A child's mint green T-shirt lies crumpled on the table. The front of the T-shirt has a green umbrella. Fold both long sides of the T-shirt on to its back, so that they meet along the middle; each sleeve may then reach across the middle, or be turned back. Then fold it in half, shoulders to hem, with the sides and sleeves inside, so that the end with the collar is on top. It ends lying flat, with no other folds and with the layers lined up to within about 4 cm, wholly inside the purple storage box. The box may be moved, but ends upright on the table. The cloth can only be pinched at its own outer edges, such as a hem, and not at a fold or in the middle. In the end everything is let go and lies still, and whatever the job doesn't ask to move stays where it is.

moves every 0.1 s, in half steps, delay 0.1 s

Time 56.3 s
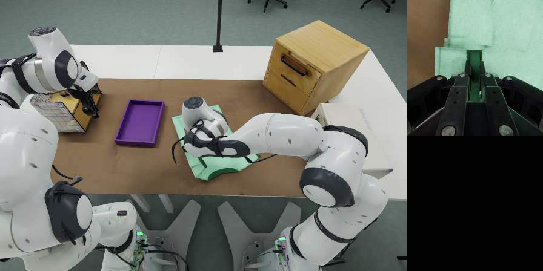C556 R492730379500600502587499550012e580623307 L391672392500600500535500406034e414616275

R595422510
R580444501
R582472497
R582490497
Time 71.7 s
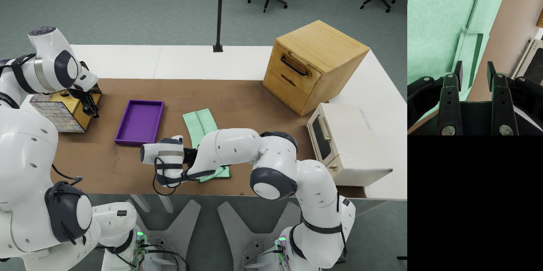C556 R507741379576558528545421541034e551645320 L391672392500600500535500406034e414616275

R502478506506502500500
R504486500
R504492498
R504494498
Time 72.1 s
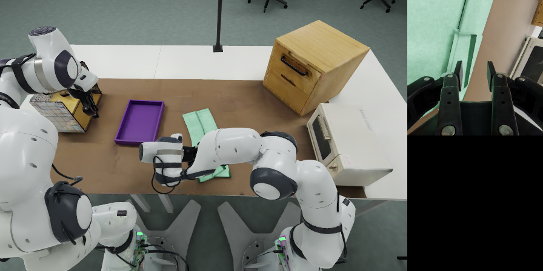C556 R506739380577557529546420538034e552645320 L391672392500600500535500406034e414616275

R492472495497498510500
R477448489491498521500
R467428484488500529500
R463420480482500535500
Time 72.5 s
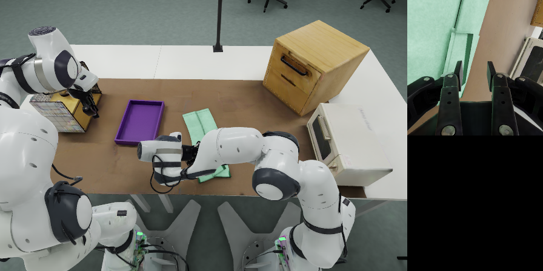C556 R505734379575560530548421538034e553643319 L391672392500600500535500406034e414616275

R473446488484498529500
R484476495485498521500
R494506498489498513500
R496522498488498507500
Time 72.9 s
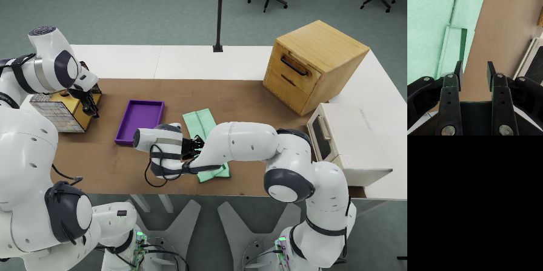C556 R501723378567569527557428539034e558637316 L391672392500600500535500406034e414616275

R498526496490498505500
R496526496490498507500
R498520498492498504500
R500512500494498502500
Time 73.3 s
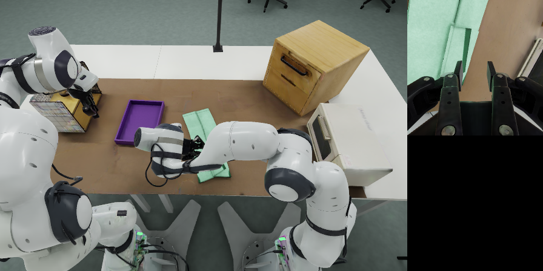C556 R500725377566571526558430542034e559637316 L391672392500600500535500406034e414616275

R500504500
hold
hold
hold
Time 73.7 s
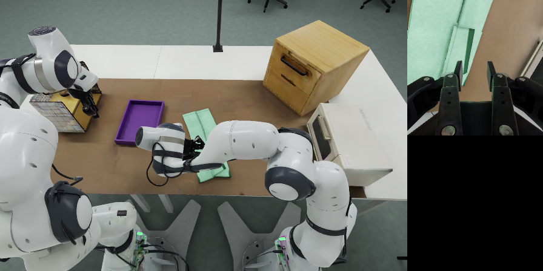C556 R500726377565572525558432544034e560636316 L391672392500600500535500406034e414616275

R524482505500500504500 L502506502500502500500
R549468511498502508500 L504512504500504500500
R573452516497502512500 L506518506500508500500
R569452512497500510500 L506518506502508500500
R577446507499500512500 L506522508502510500500
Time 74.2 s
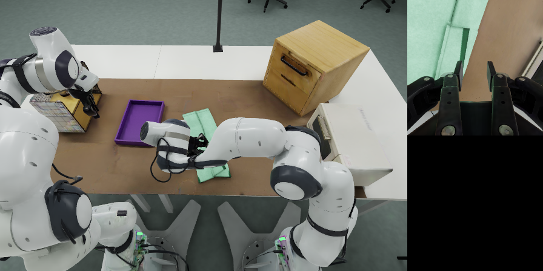C556 R506722380562575522562435544034e565632315 L392673392500600499534499406034e413616276

R578448503499498512500 L506524508502510500500
R586446503499498512500 L507528510504512500500
R572456502499498510500 L507526510504510502500
R574454503499500510500 L507528510506510502500
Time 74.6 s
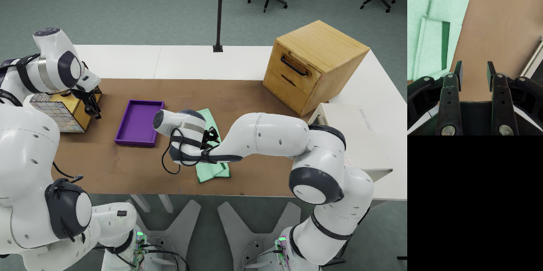C556 R515716382558579521565439545034e574626310 L393674392500600497532497405034e413616277

R578454505499500512500 L507528512506512502500
R585450509497500512500 L507530512506512502500
R573456508499500510500 L505528512506510502500
R575454507499500512500 L505528512506512502500
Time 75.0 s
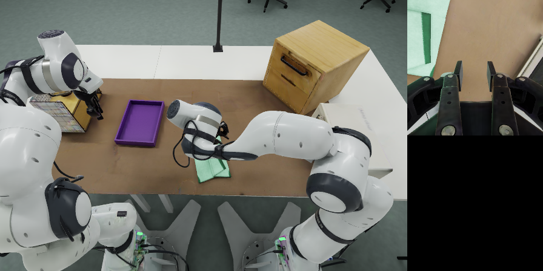C556 R526709384554582519569444546034e583621303 L394677393500600497528497404034e413616278

R575452507499500512500 L505530512506512502500
R583448509497500514500 L505532512506512502500
R569456508499498512500 L505528510506510502500
R571454508499498512500 L505528512508512502500
